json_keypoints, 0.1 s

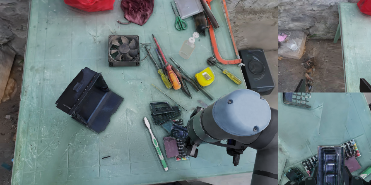R 276 -202 82, 0 1 -100, -91 42 0, 43. L 371 476 421, 48 -2 -88, -1 -100 2, 87. Camera 218 -12 692, 33 -9 -94, -11 -99 5
{"right": {"points": [275.4, -203.3, 202.5, 304.4, -214.7, 82.4, 246.9, -188.5, 82.6]}, "left": {"points": [314.2, 478.9, 526.3, 370.8, 423.0, 421.7, 372.2, 530.0, 420.0]}}

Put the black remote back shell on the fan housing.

{"right": {"points": [309.7, -96.9, 211.4, 321.8, -99.2, 91.5, 301.2, -87.8, 91.5]}}
